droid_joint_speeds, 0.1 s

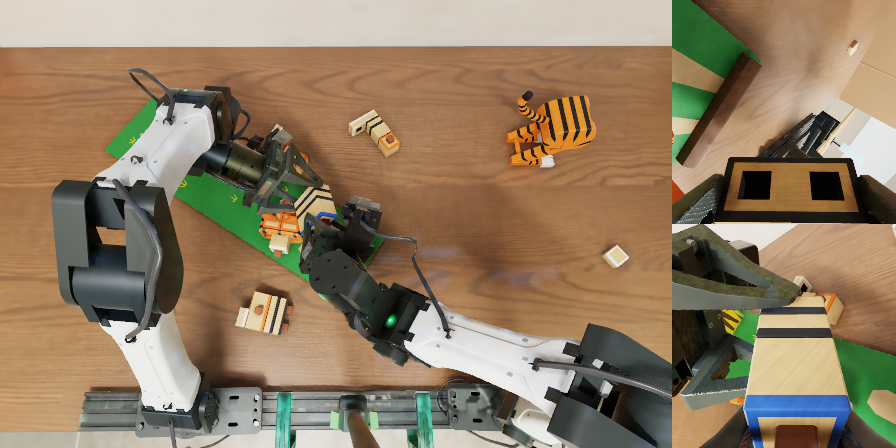R joints 61 92 39 25 31 57, 288 58 151, 84 37 -40, 7 -80 -59, 31. L joints -6 120 89 -73 58 -8, 338 77 145, -21 -83 -51, 30 -55 78, 63. Camera 65 33 784, 33 -1 -95, -1 -100 0

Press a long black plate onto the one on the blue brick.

[-0.14, 0.05, 0.06, 0.06, 0.23, -0.02, 1.00, -0.24, -0.14, -0.24, -0.06, 0.19, -0.16, 0.76]
